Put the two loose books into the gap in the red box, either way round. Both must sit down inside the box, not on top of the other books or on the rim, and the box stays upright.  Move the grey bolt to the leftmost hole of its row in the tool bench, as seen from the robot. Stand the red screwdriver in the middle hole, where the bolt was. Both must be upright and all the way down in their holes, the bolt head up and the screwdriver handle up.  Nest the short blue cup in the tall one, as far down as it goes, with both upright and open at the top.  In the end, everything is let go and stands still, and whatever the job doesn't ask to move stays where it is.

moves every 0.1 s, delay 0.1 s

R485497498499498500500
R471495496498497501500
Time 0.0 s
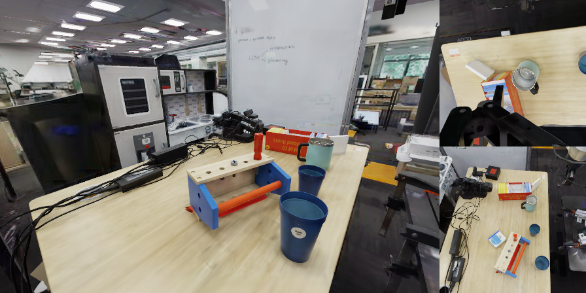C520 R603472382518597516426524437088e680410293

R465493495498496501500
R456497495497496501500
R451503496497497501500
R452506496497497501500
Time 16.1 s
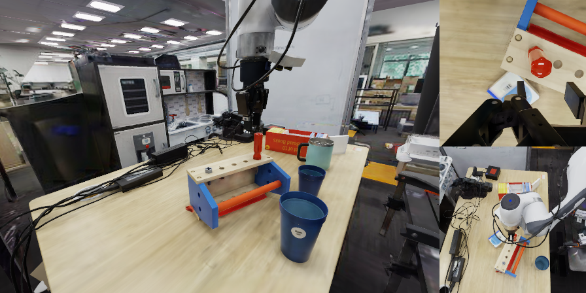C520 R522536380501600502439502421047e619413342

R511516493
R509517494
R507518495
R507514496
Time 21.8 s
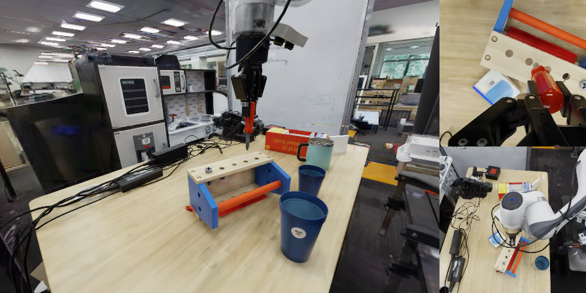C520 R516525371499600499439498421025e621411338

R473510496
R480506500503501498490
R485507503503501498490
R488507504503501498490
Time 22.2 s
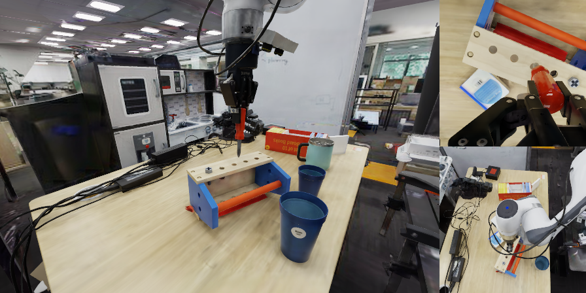C520 R511528368499600497439497421025e616414340

R490508504503501499490
R491509504503501499490
R491508504503501499490
R490508505503501500490
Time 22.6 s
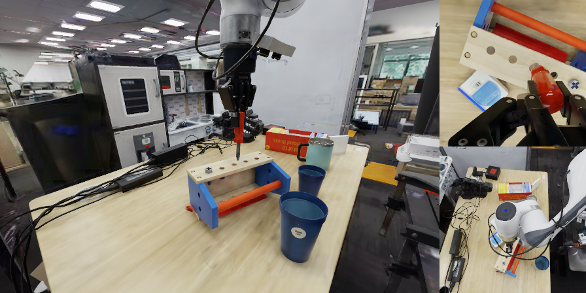C520 R510531367500600497439498421025e615415341

R490508505504501500490
R489506506504501500490
R489504506504501501490
R489503506504501501490
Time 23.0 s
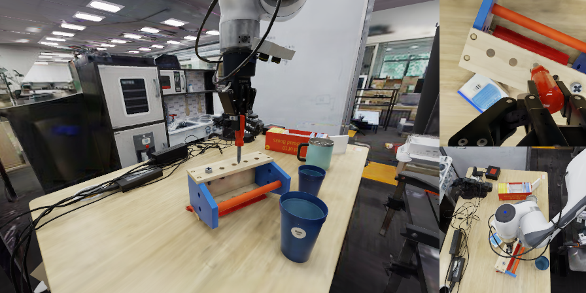C520 R510533367501600497439498421025e614415341

R489502506504501501490
R489501506504501501490
R489501506504501501490
R491501505
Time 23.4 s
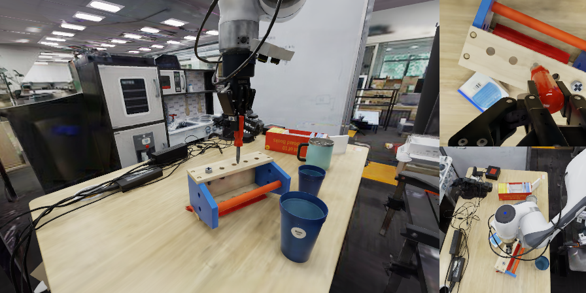C520 R510533367501600498439499421025e614416342

R494502504
R497501503
R499500502
hold
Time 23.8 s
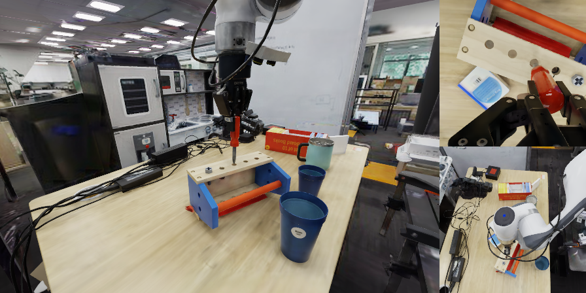C520 R508533368500600500438500421025e612417342

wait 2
R502499499
R502500499
R502500499
R502500499
R502500499
R502500499
R501502499
R501504499
R501508499
R501511499
R501518500
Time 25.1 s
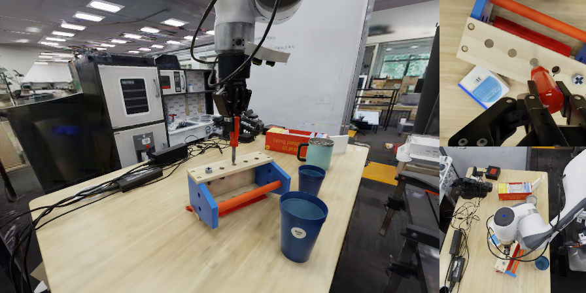C520 R507534368500600500438500421025e612417342

R501523500
R500527500
R500528500
R500528500
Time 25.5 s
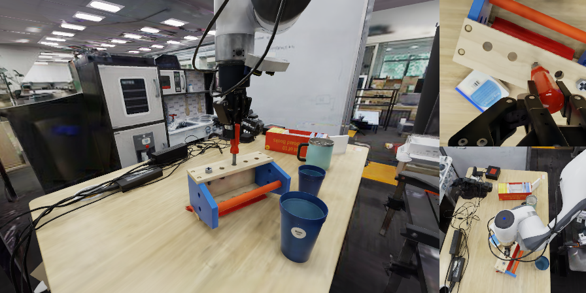C520 R508540368501600500438501421025e610419343

R500527500
R500521500
R500515500
R500508501500500500520
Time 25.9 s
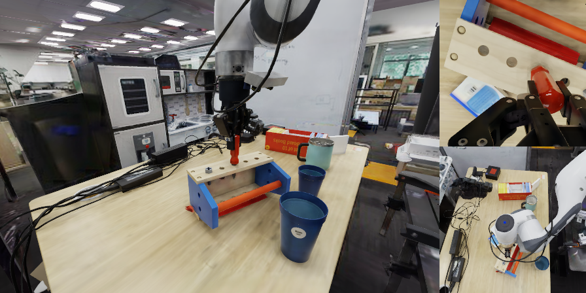C520 R508547368501600500439501421025e607421344

R500504501500500501520
R500496501500500501520
R500490501500500501513
R500476501
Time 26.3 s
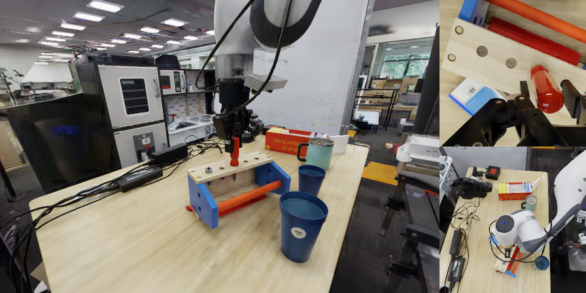C520 R507547368501600500439500421043e607421344

R500463501
R508453500500497500500
R517449499499493499500
R533459499498488499500
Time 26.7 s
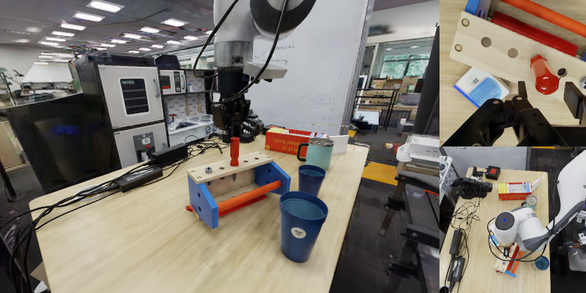C520 R506539370499600502439501421045e610419343

R546471499497485499500
R545485498497487498500
R551494497497486498493
R552498495497485499493
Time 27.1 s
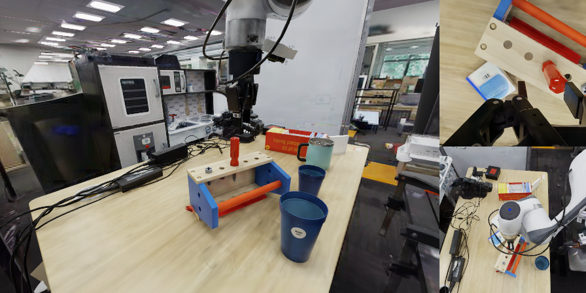C520 R515531372500600503449503414045e617413340

R544499494497487500494
R546501496497487501492
R548502497497485502492
R541502496497487502492
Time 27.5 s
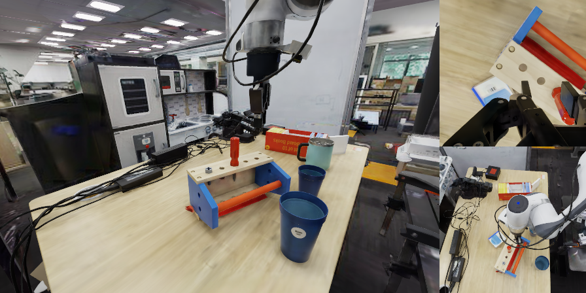C520 R526532373502600502461503408034e624409337

R544504497498486502491
R546506498498485502492
R539505497498488502493
R541508498499487502496
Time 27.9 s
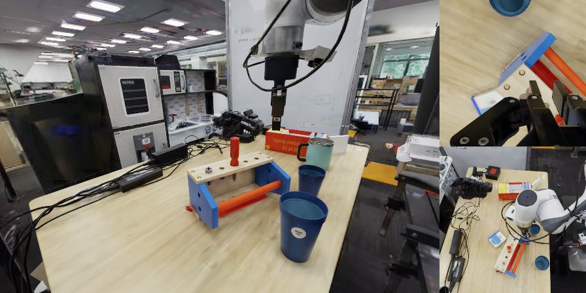C520 R538535373502600501474502403022e629407335

R543510499499486503495
R537509499499488503500
R540512500499487502500
R541515501499485502500
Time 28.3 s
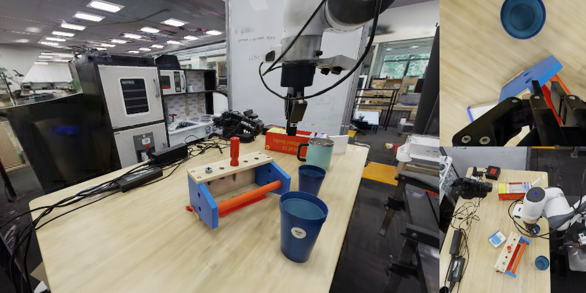C520 R549540374502600501488501401017e634405332

R534512501499488502500
R534517501499487502500
R534521502499486502500
R528519501499488503500
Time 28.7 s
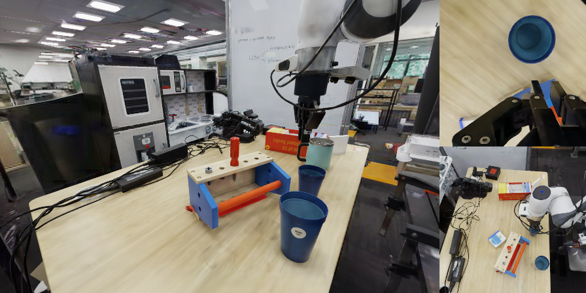C520 R557545375502600501500501400017e636404332

R524522501499488502500
R518522501499489502500
R514523501499490502500
R511523502499491502500
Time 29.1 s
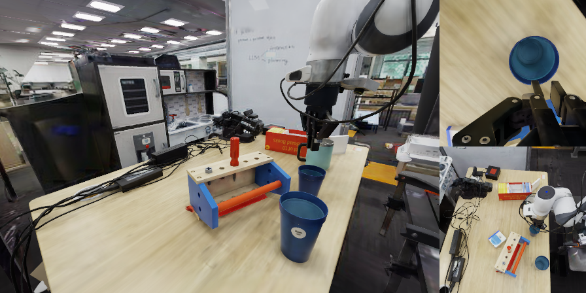C520 R564551375502600501512501401017e636405333

R508518503499493501500
R506516504499495501500
R504514504500496501500
R503513505500497501500
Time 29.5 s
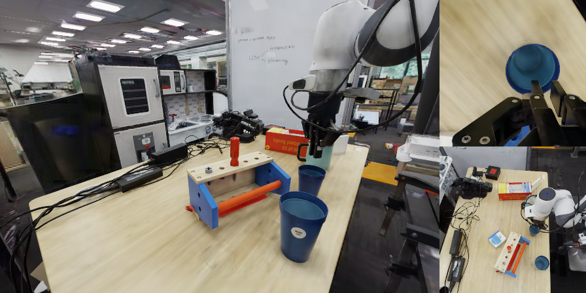C520 R566556374501600500517500402017e634406335

R503514504500497501500
R503513504
R503513505
R503512505
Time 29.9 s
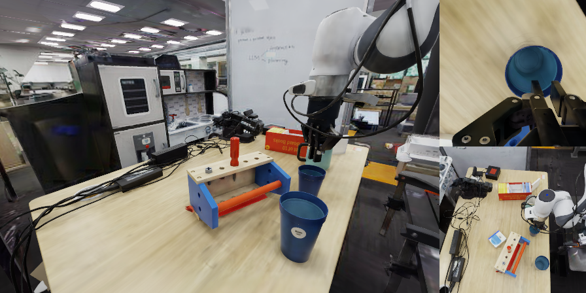C520 R566559374501600500519500402017e632407338

R503509505
R502506504
R502504504
R501503504
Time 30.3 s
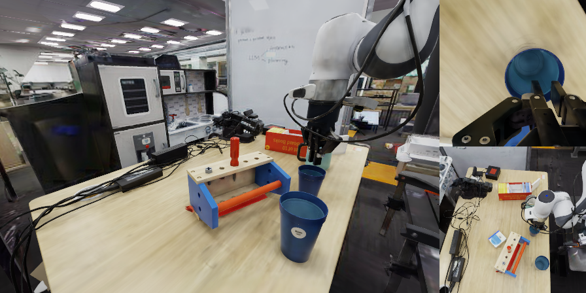C520 R567561374501600500519499402017e630407339

R501502504
R502502504
R502502504
R502502502
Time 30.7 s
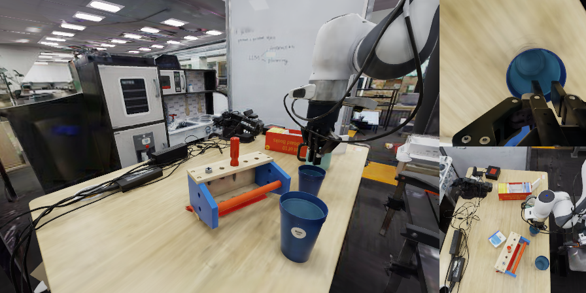C520 R567561375500600500519500402017e630407339

R501502501
hold
hold
hold
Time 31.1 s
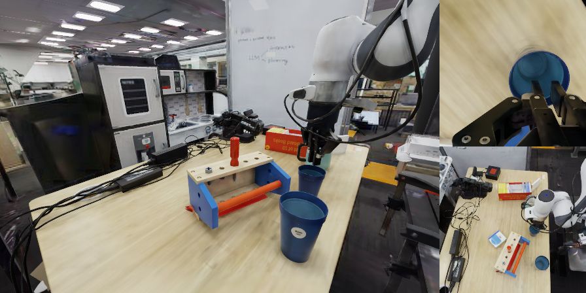C520 R567562376500600500520500402017e630408340

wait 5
R500507503
R498514506
R498521506
R499526505
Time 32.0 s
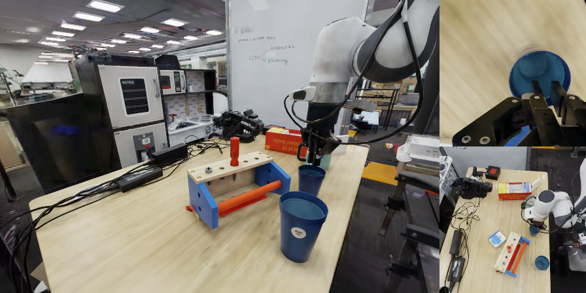C520 R567563376500600500521500402017e629408341

R498524504
R496521504
R494515504
R493511504
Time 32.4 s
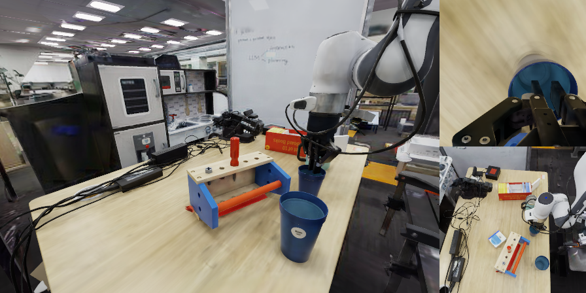C520 R568569376499600499522500402017e626411346

R493507504
R494505503
R494503503501501499540
R494502503501501499540
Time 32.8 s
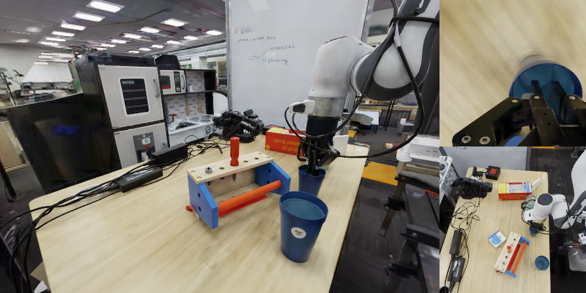C520 R568571376499600499522499402018e624412347

R494502503501502499540
R495502503501502499540
R496502503500502499540
R498502502500501499540
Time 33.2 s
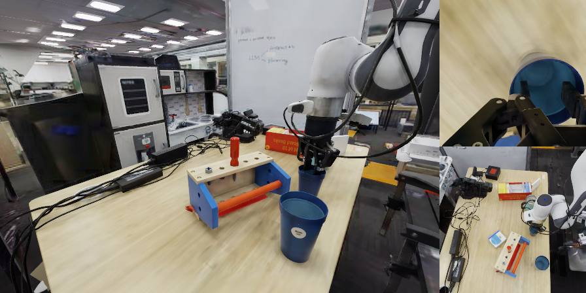C520 R567571377500600500521500402040e623412347

R500502501500501499540
R501502500500500499540
R502501499500500499540
R502501499499500499540
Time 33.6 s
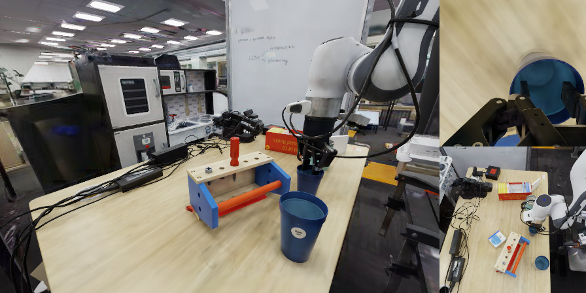C520 R566571377500600501521501402041e623413347

R502501499499500499540
R502501500499500499540
R501484499499500499540
R501467498499500499540
R499451494499500500540
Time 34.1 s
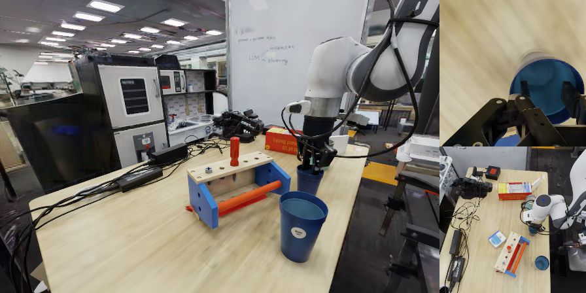C520 R566570377501600500520500402041e624412345

R498437491500500501540
R496431485501499501540
R496431479501498501540
R495436472501498501540
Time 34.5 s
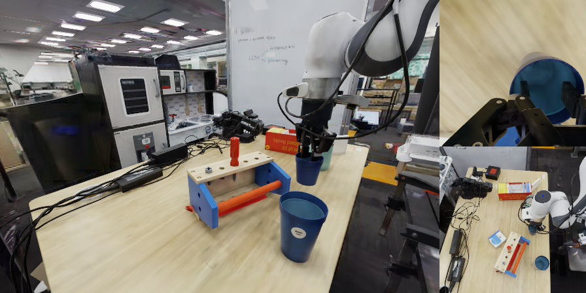C520 R563558375501600499519499402041e630407339

R494442466501498501540
R491449460500499502540
R488454456500499502540
R486460455500500501540
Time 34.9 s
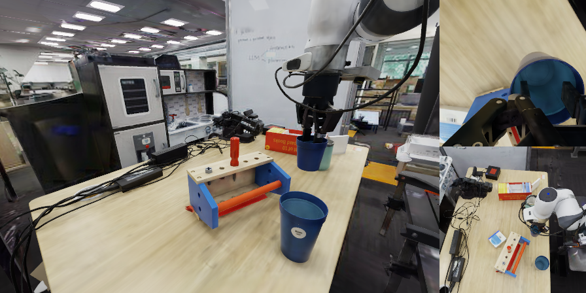C520 R558543367501600500521500402041e639403327

R485465455500501501540
R488473465500501501540
R488477465499501501540
R486479463499501501540
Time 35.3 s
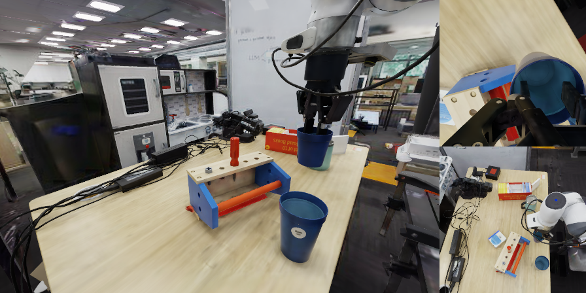C520 R553534356501600501522501402041e643402321

R488483467499501501540
R486484463499501501540
R484485460499501501540
R487487465499501501540
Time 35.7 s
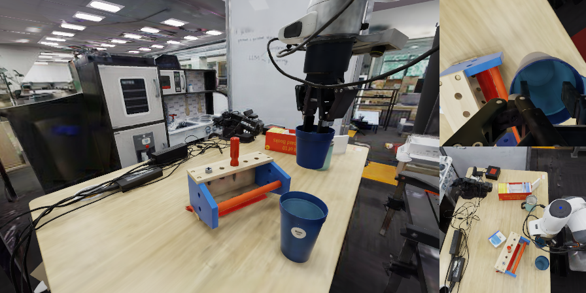C520 R548531347501600501522501402041e644402319

R485490462498501501540
R484493460498501501540
R485495464498501500540
R486502466498501500540
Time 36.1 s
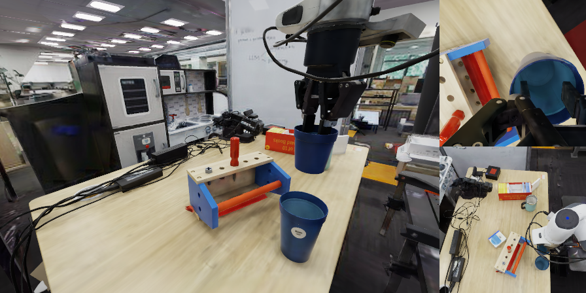C520 R543529337500600502521502402041e643402317

R487507471498501500540
R488510475498500500540
R488510479499500500540
R489508485500500501540
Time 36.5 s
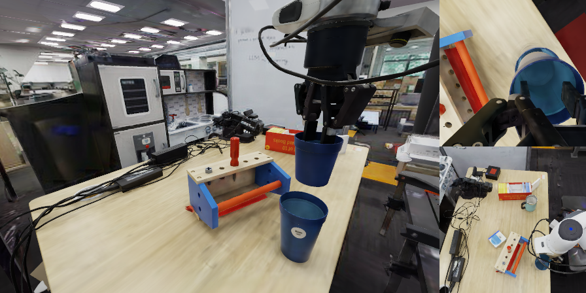C520 R541531328501600500520500402041e641403318

R491508490500500501540
R493508493500499502540
R495509495500499502540
R495509496500499502540
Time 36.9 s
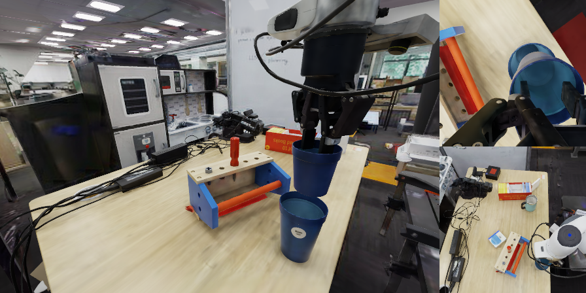C520 R539533326502600500520499402041e637403320

R496509496500500502540
R497509496501500502540
R497506496501499502540
R498503496501499502540
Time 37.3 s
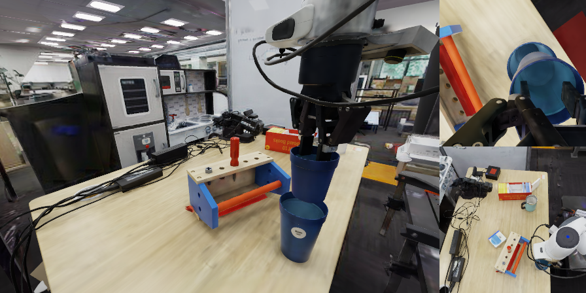C520 R538536325502600500520499402041e635404321

R498501497501499502540
R498499497501499502540
R498499497501499502540
R498499497500499502540
